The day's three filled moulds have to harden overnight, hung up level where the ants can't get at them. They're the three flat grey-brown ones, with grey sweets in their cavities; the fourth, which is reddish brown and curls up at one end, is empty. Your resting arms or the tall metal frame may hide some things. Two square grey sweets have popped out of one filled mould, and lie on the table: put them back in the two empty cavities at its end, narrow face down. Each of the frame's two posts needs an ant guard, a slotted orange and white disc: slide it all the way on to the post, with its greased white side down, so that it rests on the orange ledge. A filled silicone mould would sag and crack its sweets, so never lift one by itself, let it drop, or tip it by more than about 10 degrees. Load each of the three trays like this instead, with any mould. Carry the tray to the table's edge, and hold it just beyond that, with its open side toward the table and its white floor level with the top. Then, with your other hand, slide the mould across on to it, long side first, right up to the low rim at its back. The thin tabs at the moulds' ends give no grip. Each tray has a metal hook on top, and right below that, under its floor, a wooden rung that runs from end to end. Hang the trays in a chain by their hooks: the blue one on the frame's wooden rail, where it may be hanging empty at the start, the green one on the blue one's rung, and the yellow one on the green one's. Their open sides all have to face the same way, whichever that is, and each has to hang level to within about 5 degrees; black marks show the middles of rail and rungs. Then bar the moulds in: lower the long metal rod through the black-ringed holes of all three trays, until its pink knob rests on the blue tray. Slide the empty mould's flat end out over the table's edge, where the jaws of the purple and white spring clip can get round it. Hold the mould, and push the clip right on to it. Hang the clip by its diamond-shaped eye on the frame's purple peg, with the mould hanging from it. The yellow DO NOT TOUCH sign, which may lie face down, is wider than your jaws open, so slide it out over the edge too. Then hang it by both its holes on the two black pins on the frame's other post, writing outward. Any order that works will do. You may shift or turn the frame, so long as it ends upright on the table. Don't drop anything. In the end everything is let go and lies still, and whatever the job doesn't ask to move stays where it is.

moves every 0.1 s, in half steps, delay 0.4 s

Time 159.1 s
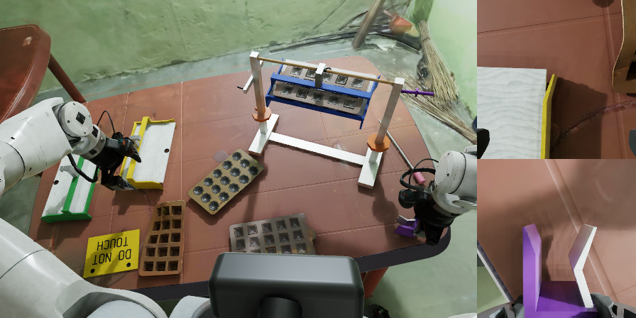C555 R580704328491600504532499595032e604578281 L402686370524597505497506400082e393584297

R500504502500500500525
R501500504500500500525
R501498504500500500521
hold
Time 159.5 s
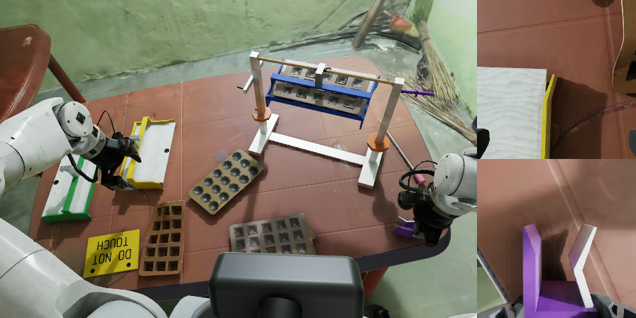C555 R580706328491600504533499595032e604579282 L402686370524597505497506400082e393584297

hold
hold
hold
R500488502
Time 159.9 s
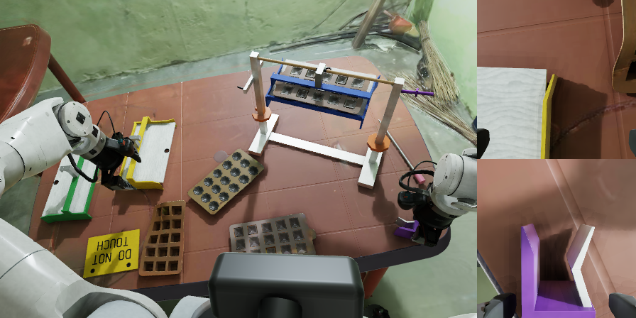C555 R580706328491600504533499595055e604579282 L402686370524597505497506400082e393584297

R502476500
R504470497
R506472497
R504472497
R503472495
R503476495
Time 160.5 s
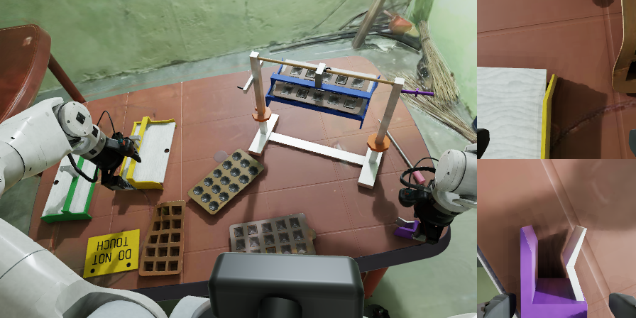C555 R580703329491600504532499595055e604578281 L402686370524597505497506400082e393584297

R504488497
R502496498
R501500496
R501502496
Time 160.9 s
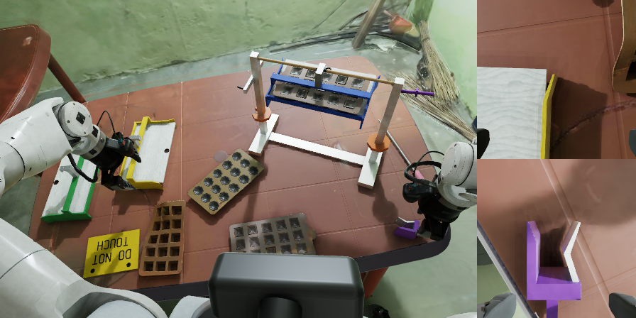C555 R581697329491600504532499595055e604574278 L402686370524597505497506400082e393584297

R501502496
R501502496
R501502496
R501502496
R501502496
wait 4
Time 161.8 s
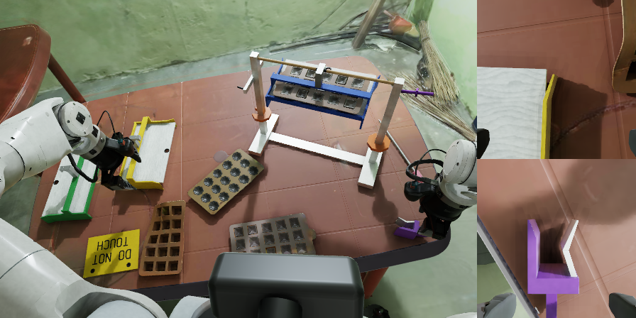C555 R581696329491600504532499595055e604574277 L402686370524597505497506400082e393584297

L508502497e497498496
L525508489501498496500e495498493
L549516479502496489500e491496485
L570524461501496486500e488496480
L592526447499494482500e486496476
L610526433498494480500e483496473
L620522421498494478500e482498471
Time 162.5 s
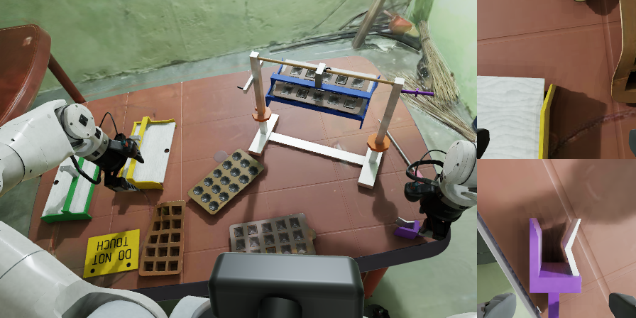C555 R581696328491600504533499595055e604574276 L406687369526596506498506400082e392583296

L626516410496494478500e482500469
L627508404496494478500e482502469
L626498400494494479500e484502468
L616490400495496483500e485504472
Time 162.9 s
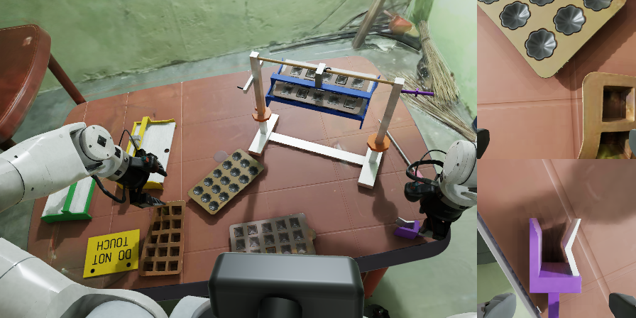C555 R581696328491600504533499595055e604574276 L424692358537592508504507400082e389583291

L603484408495498485500e487504474
L585482419496498487500e490506479
L562486438496498491500e493504485
L538490461497500494500e496504491
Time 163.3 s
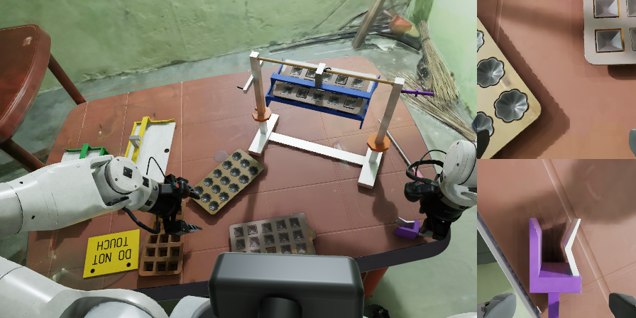C555 R581696328491600504533499595055e604574276 L449693339550586508510503401082e386583285

L515494483e497502496
L504498497
hold
hold
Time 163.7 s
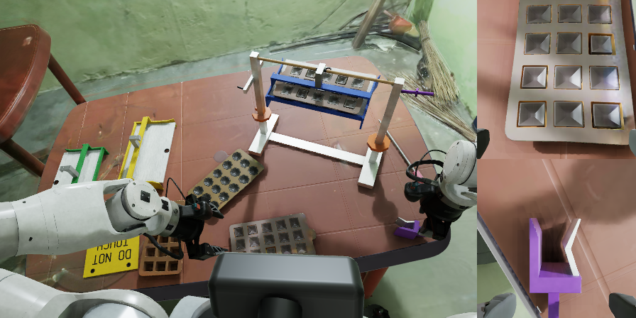C555 R581696328491600504533499595055e604574276 L464690325556583507512500401082e384584281

hold
L498512500500500500474
L498524498500500500474
L496530499500500500485
L496528499
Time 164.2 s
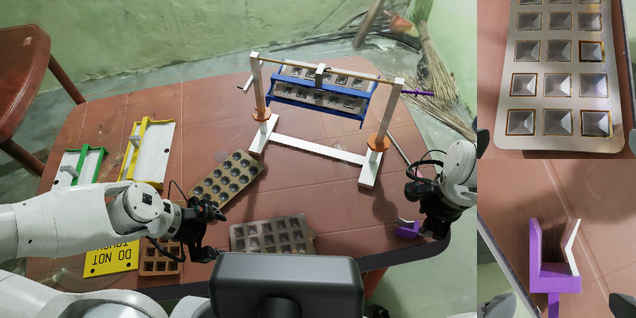C555 R581696328491600504533499595055e604574276 L465690324557582506512499401082e384584281

L496518501
L496518501
L496524503
L496526501
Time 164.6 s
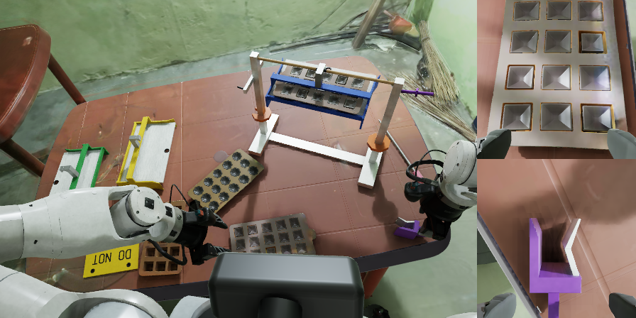C555 R581696328491600504533499595055e604574276 L465694324557582506512499401057e384586283

L496524501
L496520499
L496520499
L496518501
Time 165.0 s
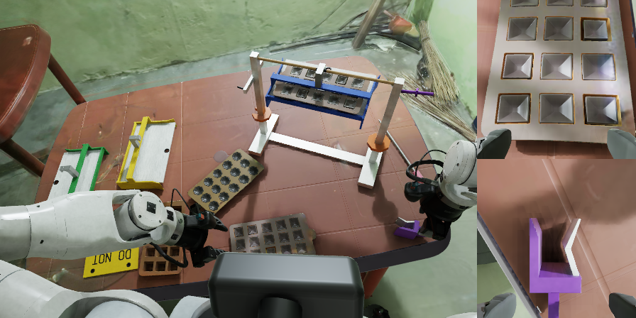C555 R581696328491600504533499595055e604574276 L464699324557582506512499401057e384589285

L496516501
L498512502
L498510500
L498510500
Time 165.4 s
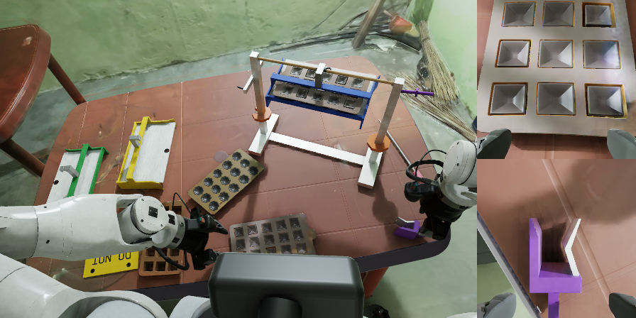C555 R581696328491600504533499595055e604574276 L464703323557582506512499401057e385591287

L498512500
L498510502
L498508502
L500508502
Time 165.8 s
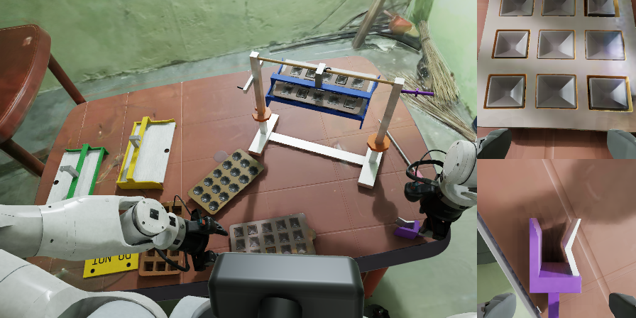C555 R581696328491600504533499595055e604574276 L463705323557582506512499401057e385592289

L500508500
L500508500
L500508500
L500508500
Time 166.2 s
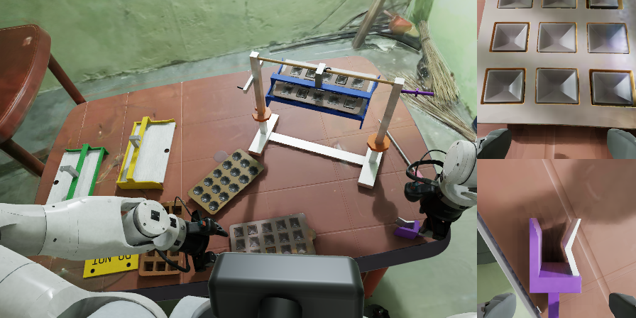C555 R581696328491600504533499595055e604574276 L463707323557582506512499401057e386593290

L500508500
L498504502
L498504502
L500506502
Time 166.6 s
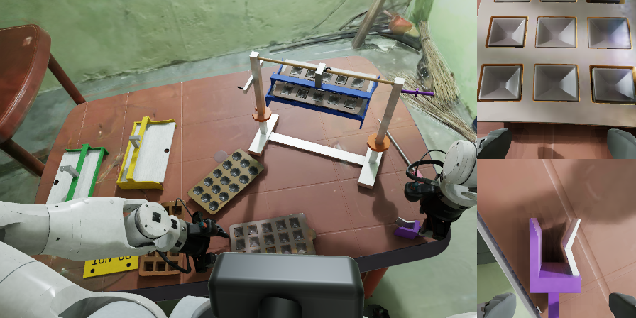C555 R581696328491600504533499595055e604574276 L463709323557582506512499401057e386593291

L500508500
L500506500
hold
hold
